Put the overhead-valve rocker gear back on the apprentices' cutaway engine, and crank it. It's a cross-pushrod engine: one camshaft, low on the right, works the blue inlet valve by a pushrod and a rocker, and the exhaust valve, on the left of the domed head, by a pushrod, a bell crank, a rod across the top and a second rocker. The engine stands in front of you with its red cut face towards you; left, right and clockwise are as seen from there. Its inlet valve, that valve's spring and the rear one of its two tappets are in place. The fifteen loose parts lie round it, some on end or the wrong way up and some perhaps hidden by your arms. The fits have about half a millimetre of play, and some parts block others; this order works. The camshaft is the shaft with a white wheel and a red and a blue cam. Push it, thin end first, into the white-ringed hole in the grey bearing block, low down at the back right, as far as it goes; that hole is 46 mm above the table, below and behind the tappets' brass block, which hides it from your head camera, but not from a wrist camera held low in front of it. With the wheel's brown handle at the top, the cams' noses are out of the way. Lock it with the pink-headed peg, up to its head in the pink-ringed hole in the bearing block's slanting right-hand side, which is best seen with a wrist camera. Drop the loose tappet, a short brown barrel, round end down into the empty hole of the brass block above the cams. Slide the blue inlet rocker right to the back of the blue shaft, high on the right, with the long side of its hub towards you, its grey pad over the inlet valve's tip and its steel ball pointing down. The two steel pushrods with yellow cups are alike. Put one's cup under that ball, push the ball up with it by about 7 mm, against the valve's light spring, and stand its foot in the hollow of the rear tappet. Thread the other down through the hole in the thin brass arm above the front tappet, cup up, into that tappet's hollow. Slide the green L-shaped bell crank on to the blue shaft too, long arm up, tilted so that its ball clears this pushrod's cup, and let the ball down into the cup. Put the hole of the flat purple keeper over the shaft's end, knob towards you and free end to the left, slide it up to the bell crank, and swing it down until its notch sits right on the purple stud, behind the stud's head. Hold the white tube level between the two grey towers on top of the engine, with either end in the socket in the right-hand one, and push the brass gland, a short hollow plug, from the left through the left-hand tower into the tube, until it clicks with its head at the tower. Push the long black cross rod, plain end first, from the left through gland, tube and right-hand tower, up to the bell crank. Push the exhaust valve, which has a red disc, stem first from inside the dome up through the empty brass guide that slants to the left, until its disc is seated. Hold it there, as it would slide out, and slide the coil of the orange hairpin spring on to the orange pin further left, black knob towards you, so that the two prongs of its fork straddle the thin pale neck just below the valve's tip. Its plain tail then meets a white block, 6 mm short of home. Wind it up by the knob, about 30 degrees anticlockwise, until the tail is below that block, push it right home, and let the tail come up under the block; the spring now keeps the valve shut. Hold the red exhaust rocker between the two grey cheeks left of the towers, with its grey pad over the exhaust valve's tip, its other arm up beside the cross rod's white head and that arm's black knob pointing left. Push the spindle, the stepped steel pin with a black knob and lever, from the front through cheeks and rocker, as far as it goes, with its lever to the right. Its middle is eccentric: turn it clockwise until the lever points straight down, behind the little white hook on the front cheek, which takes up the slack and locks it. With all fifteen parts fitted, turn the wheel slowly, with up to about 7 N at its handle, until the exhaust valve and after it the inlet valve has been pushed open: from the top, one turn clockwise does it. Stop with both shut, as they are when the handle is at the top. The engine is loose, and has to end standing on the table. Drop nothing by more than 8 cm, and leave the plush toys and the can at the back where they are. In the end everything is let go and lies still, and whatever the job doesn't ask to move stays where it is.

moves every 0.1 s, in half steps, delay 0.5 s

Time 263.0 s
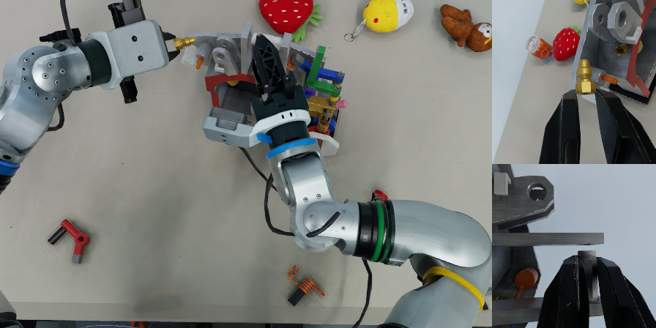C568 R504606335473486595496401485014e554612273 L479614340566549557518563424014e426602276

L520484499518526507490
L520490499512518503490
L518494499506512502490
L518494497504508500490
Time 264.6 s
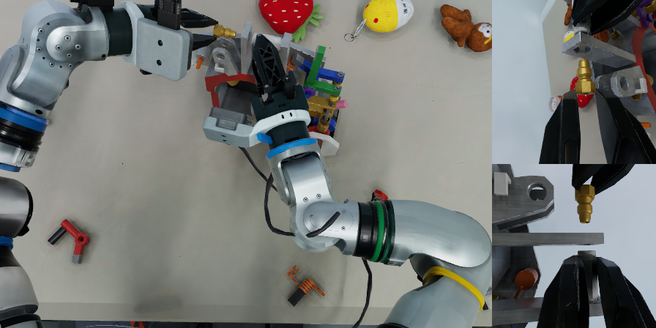C568 R504606335473486595496401485014e554612273 L491606339580545540483580443014e436601282

L504500498
L506500496
L506502496
L502502498
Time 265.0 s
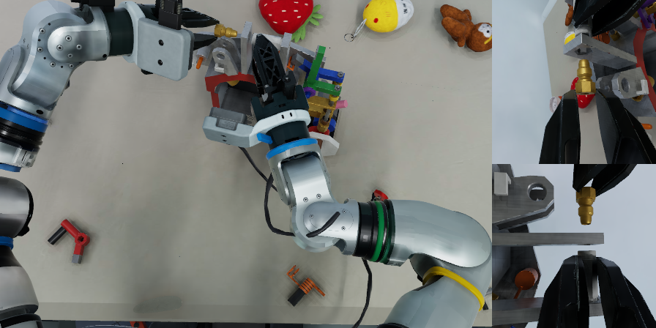C568 R504606335473486595496401485014e554612273 L491606339580544540484580443014e436601282

L502502500
L504504498
L508502498
L510502496
L510504498
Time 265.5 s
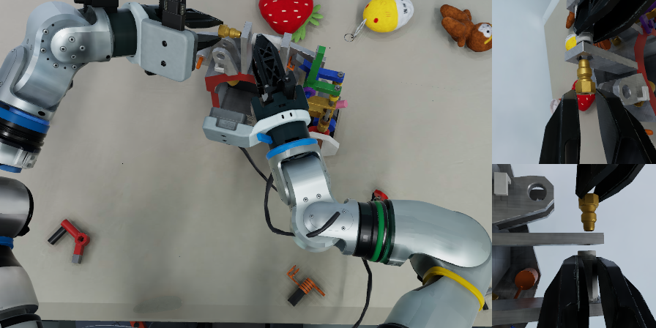C568 R504606335473486595496401485014e554612273 L492606339581544539484581443014e436601282

L516502495
L512502497
L506502498
hold
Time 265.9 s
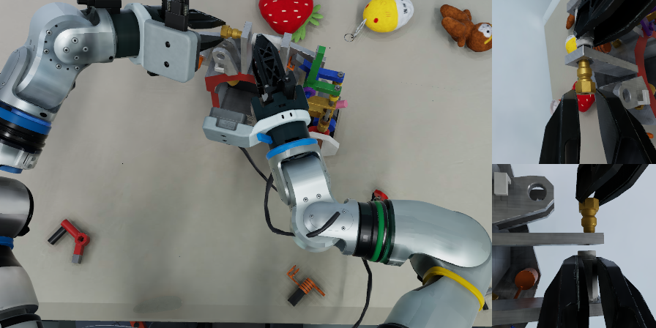C568 R504606335473486595496401485014e554612273 L493606338581544540485580442014e436601282

hold
hold
hold
L506500498500502500507
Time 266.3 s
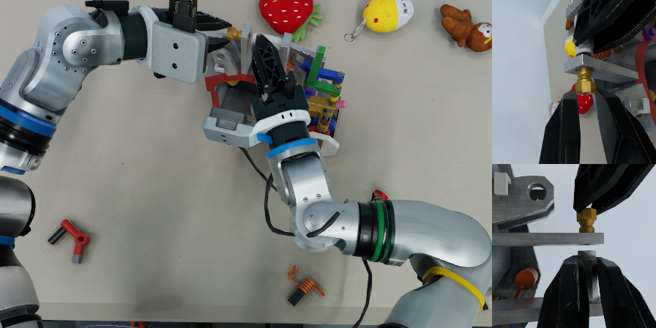C568 R504606335473486595496401485014e554612273 L495606338581544540485580442014e436601283

L510500496
L514500495500504498500
L514498495
L514498495
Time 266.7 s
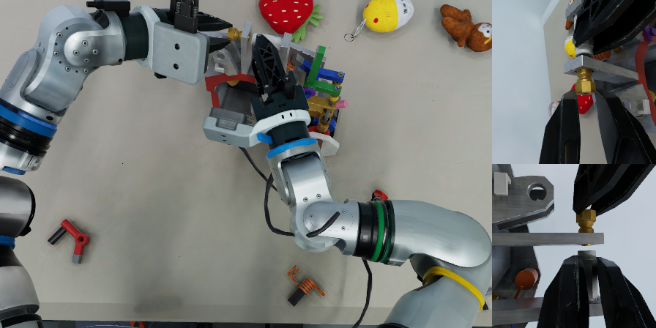C568 R504606335473486595496401485014e554612273 L495606338580544540485580442014e436601283

L510498496
L512498493
L514496493
L512496493
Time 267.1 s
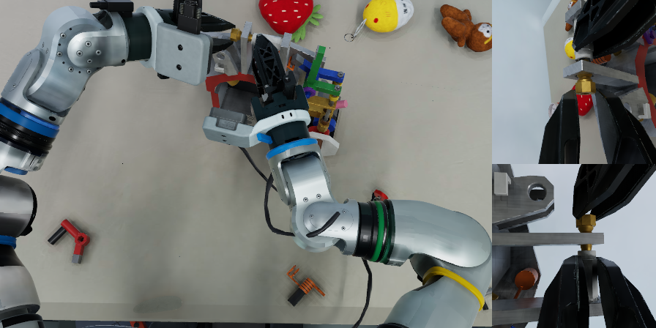C568 R504606335473486595496401484014e554612273 L497606337581544539485580442015e436601283

L508496494
L508496494
L508500492
L508498494
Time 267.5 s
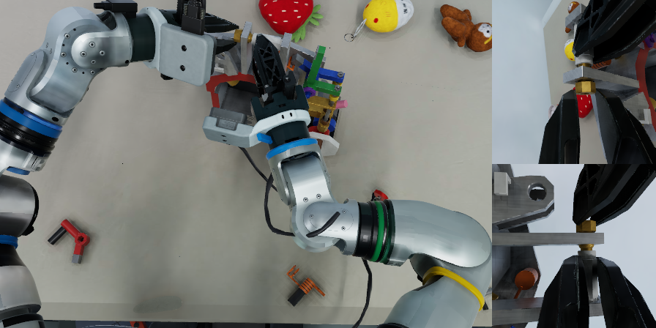C568 R504606335473486595496401485014e554612273 L498606337581544539485580442015e437601283

L510498494
L508498494
L508498494
L508498494
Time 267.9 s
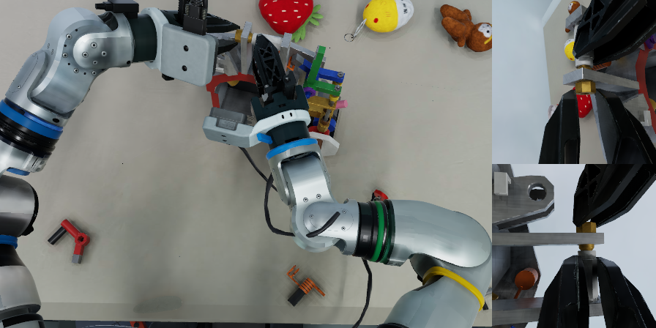C568 R504606335473486595496401485014e554612273 L498606337581544540485580442015e437601283

L506498496
L504498496
L504498498
L502496498
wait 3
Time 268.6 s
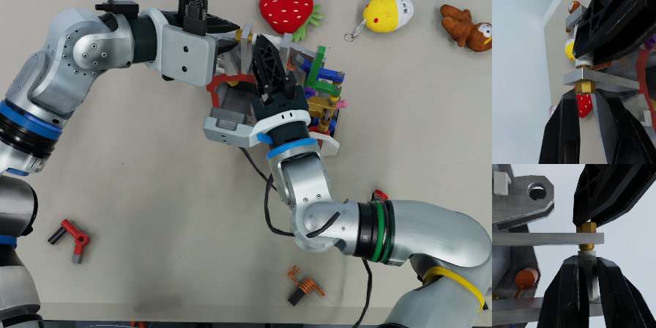C568 R504606335474486595496401484014e554612273 L498606337581544539485580442015e437601283

hold
R500500500500500500514 L502498500500502498514
R500500500500500500508 L502498500500502498508
R500500500500500500505 L496502506
R488504497 L494506508
R488504497 L494506508
R490504497 L496506506
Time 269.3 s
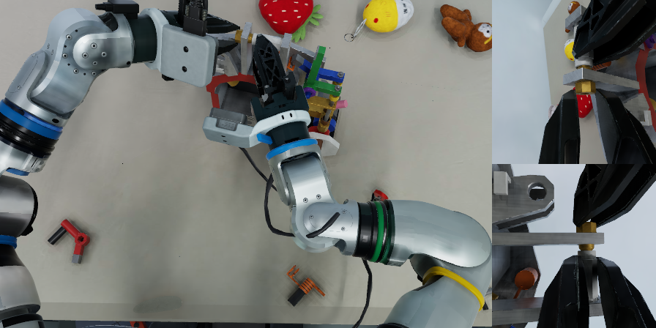C568 R504606335474486596496401484015e554612273 L498606336582543538483581443019e437601283

R495504486 L486500501
R499506478 L478496497
R501506472 L478494493
R497504480 L480494495
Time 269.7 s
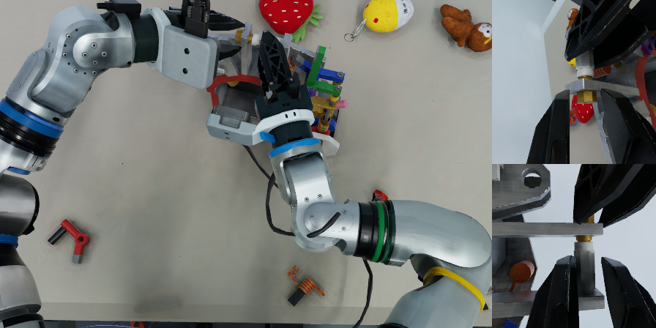C568 R506605336476485596495402483022e554612273 L499605336582543537483581443024e437601283

R499502484 L482496495
R499504484 L480498495
R499504480 L478496495
R499504480 L478496495
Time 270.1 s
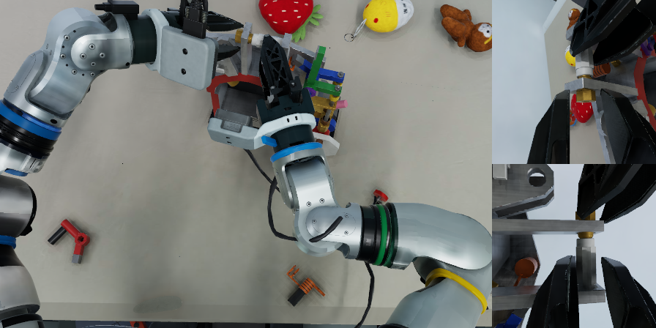C568 R506606334476486596495401484022e554612273 L498605335582543537484581443023e436601283

R501504480 L478496495
R499502486 L482500497
R498500492 L488502499
R498500496 L490504500
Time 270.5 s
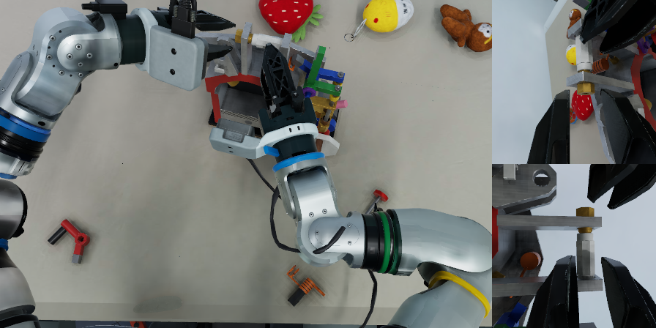C568 R507606331476486596495401484022e555612272 L496603334583542537484581443023e434600282

R498502496 L488504503
R496502496 L488502503
R496500496 L488502503
R496500496 L492502502
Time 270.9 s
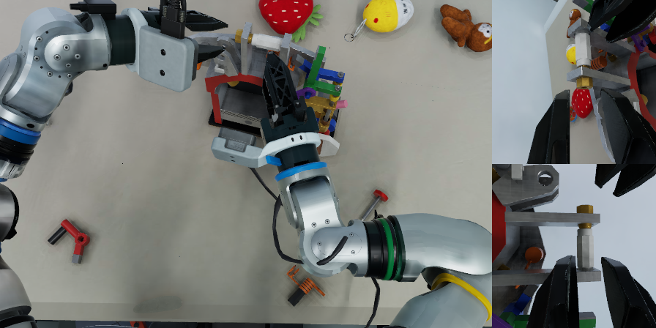C568 R507607329476486596495401485022e556612271 L494602333583542537484581443023e432600281

R496500496 L496502502
hold
hold
hold
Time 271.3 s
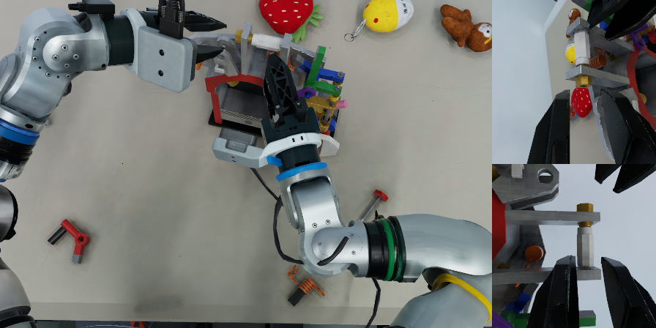C568 R507607329476486596495401484022e556612271 L493603333582543537484580443023e432600281

hold
R504504494495496510512 L474516499494490498507
R507508488491494522512 L450532501488478495507
R505504488489492525507 L450532499488478495500
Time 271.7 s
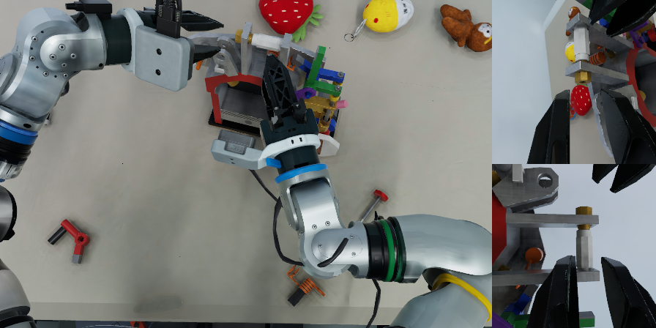C568 R507607329475486596495401484022e556613271 L493603333582543537484580442023e431600280

R505498488491492528507 L456528496488478493506
R507498486490490531507 L448532499486474491506
R507502488489492527500 L450530499486476493500
R505496488491490526508 L452528498488478491506
R505498486490490531507 L444530501486474491505
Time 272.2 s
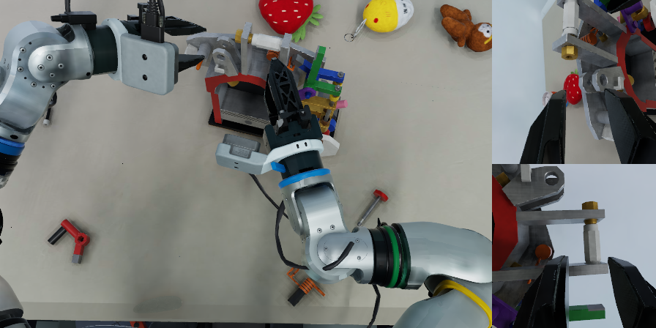C568 R508609327475488596505401489033e558616268 L485608334578545543491577436029e426602277

R505500486489492527500 L448530501488476493500
R505498486491490528508 L448528501488476493506
R503500484490490531508 L442534503486474491506
R503502486489490527500 L446532503488476493500
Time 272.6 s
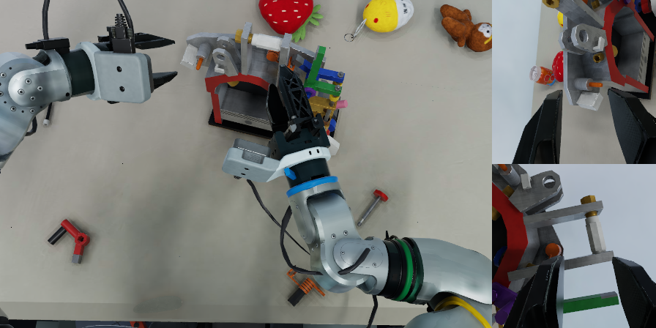C568 R510610325473490596519402495041e560620264 L477614334574546550503571430035e420603272

R503498486491490528507 L446530503488476493506
R503502484490488531507 L440534503488472493505
R503502484489490527500 L444532503488474493500
R501500484489490529507 L442532503486472493500
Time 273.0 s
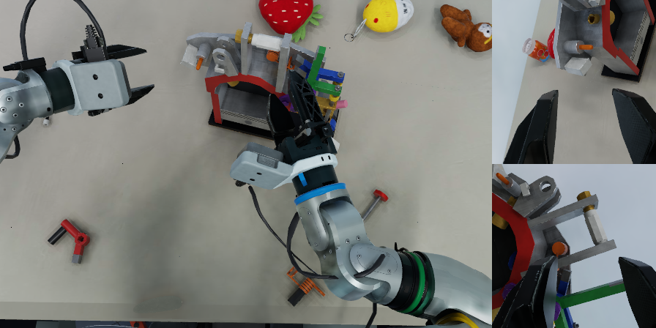C568 R511612322470492595538407504053e561624258 L465621334566548557519563425044e416604266

R503502482488488533507 L436534503484470493500
R503504484489490529500 L440530503486474495500
R499500486491490524508 L452524502490476495500
R497502488491490520507 L456524502490476495500
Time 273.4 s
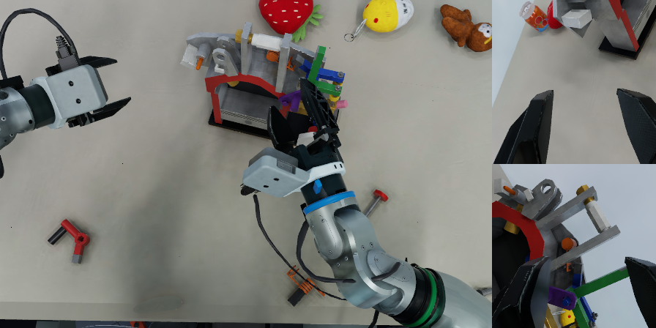C568 R513612321468493594550414510059e563627253 L456627334560551562531557424048e413604262

R499506486489490523500 L456526500488476495500
R499506486491490522500 L456526500488476495500
R501508484487488529507 L446532499484468495500
R503510480484486537507 L438538499480462493500
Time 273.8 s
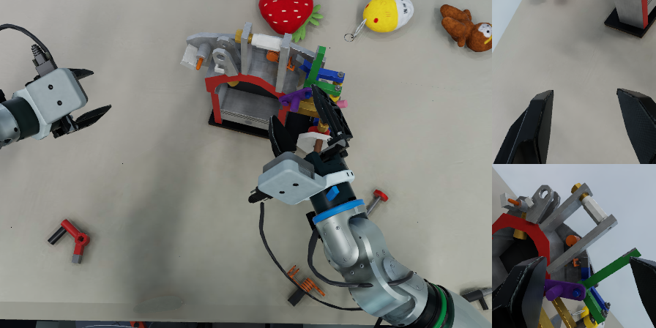C568 R514613318465492593564425518069e563630247 L446633334552554566546548425048e411604259

R505510478482484541506 L440538497478462493500
R505506478482484543500 L444536497478462493500
R507506478482484543500 L450534495478462493500
R505506476482484545500 L450534495476462493500
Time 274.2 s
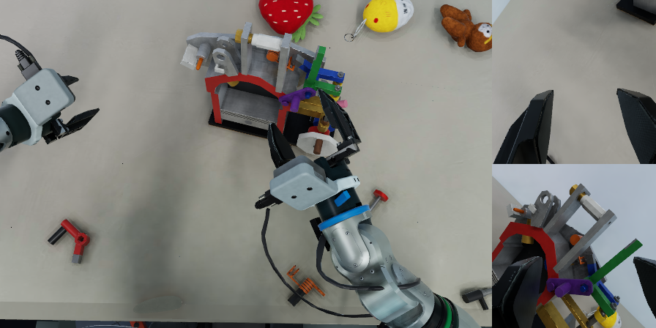C568 R515614316463492592571434523073e563631243 L441637334546557568556541428048e411604258

R505508476482484545500 L456532494478462491500e502514506
R505506476484484545500e498496462 L456530494478462491500e504516508
R507508476482484543500e500492464 L458526494478460493500
R505508476482484545500 L458520496478460493500
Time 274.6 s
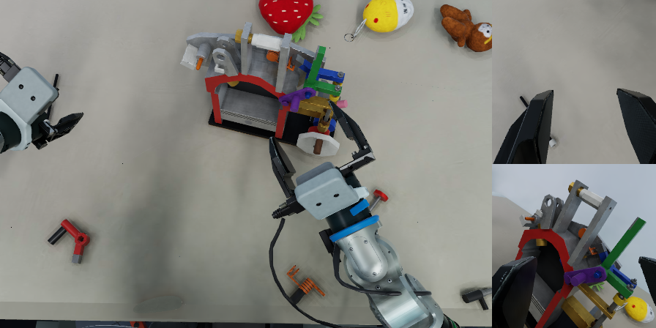C568 R517616312458492590583457535080e562634235 L431643334532564570575528440048e411604258

R501502482488488533500 L460524492476460493500
R498500490495492518500 L457526490476460493500
R494500494498496506500 L470520492484472495500
R494502494496496504500 L472518491486474497500
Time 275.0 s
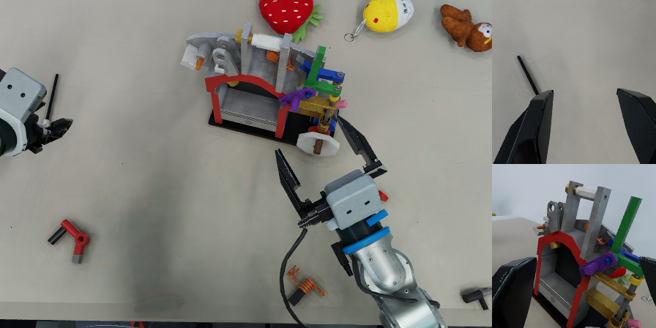C568 R519618309455490589588479542080e560635229 L425648333523571566586517452048e411606259

R494502494496496504500e508490498 L474516493486476497500
R494502494496496504500 L474518493484476497500
R494502496 L478512493488484499500
R498502498 L480514491490486500500
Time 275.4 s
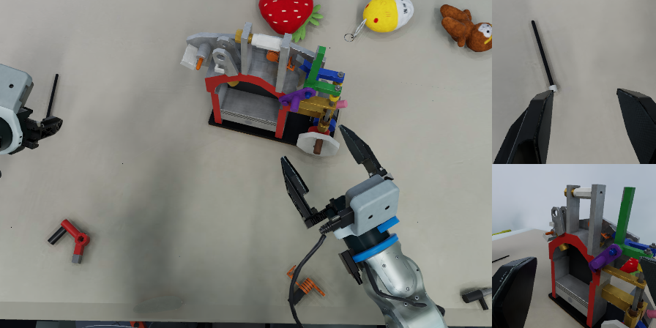C568 R520618307453487587588495547080e560635226 L419652332511579560596507473048e413607262

L482516493490486500500
L482516493488482499500
L480514493488482499500
L480516491488484501500
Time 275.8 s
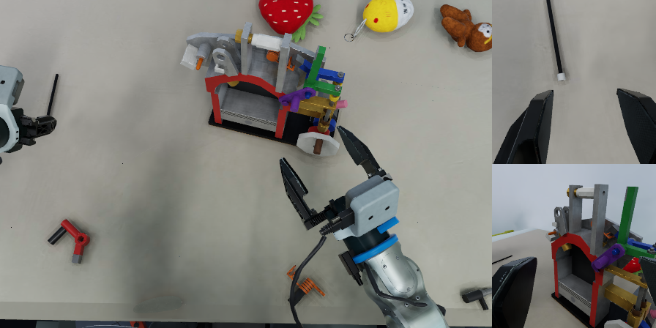C568 R520618307452488587588496548080e561634225 L416653332508582556599502484048e415608265

L484512493492490502500
Re508492502 L488508495494496502500
Re508492502 L492506494
L494506494
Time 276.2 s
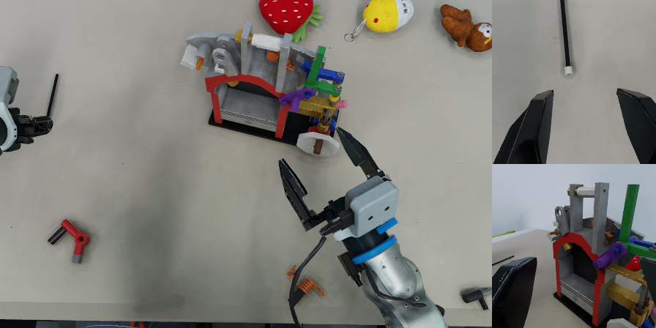C568 R519618307452488587587497548080e561634225 L414655332505585553600499492048e416608267

L496506494
L496506496
L496504496
L496502498
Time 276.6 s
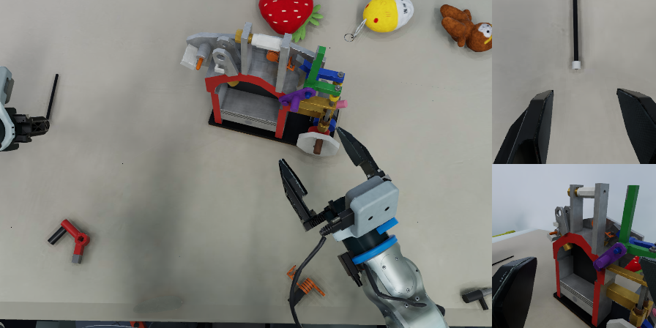C568 R519618306451488586587497549080e561633225 L412656331503587550600498498048e417608268

hold
hold
hold
hold
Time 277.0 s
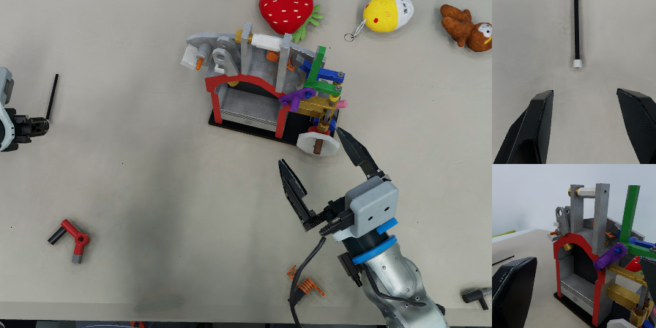C568 R519618306452488587587497548080e562633225 L412656331502587549600499498048e417608268

L501518512500500500479
L501532520500500500479
L495534520500498502488
L489528517
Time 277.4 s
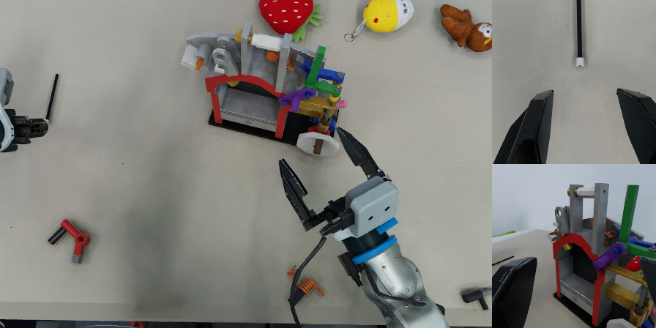C568 R519618306452488587587497548080e562633225 L412656331501587549600499498048e418608268

L493524514
L493520512
L492516508
L492514508
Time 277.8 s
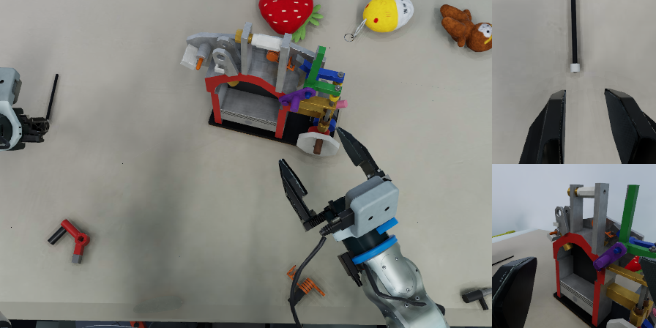C568 R519618306452488587587497548080e562633225 L413660333502588548600499498028e421610271

L494514508
L494514508
L492514506
L492510502
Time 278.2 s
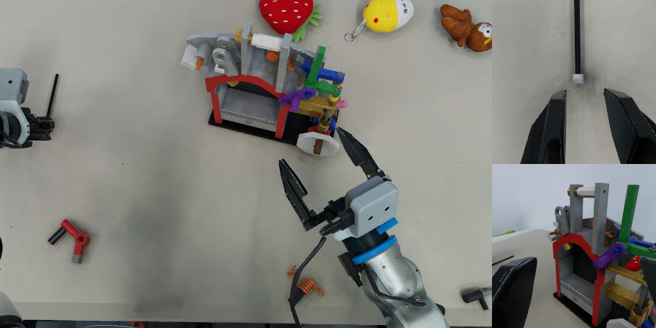C568 R519618306452488587587497548080e562633225 L413664336502588548600499499028e425611275

L490504499500500504473
L494500498500502504473
L496500500500502502487
L496500498500500500493
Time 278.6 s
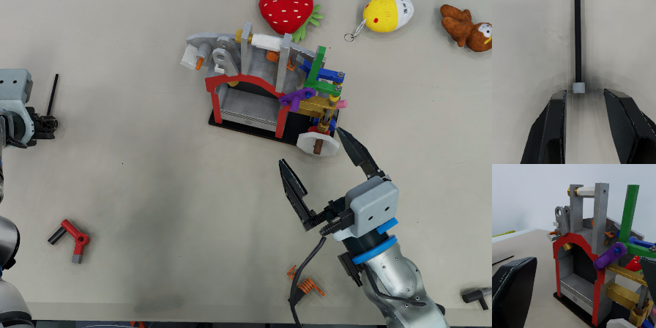C568 R519618306452488587587497548080e562633225 L413667338502587549600498499028e428612277

L492500498500498502493
L500500500500502502493
hold
hold
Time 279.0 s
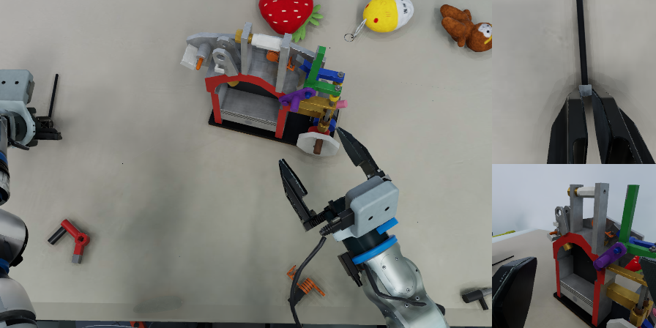C568 R519618306452488587587497548080e562633225 L413667338502587549600499498008e430612278

hold
hold
L498500500500498500514
L500500500500500500510
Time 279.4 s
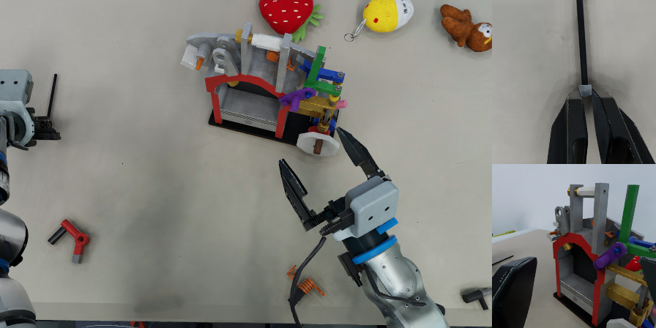C568 R519618306452488587587497548080e562633225 L412667338502587549600499498008e430612278

L500500500500500500507
hold
hold
hold
L500504502
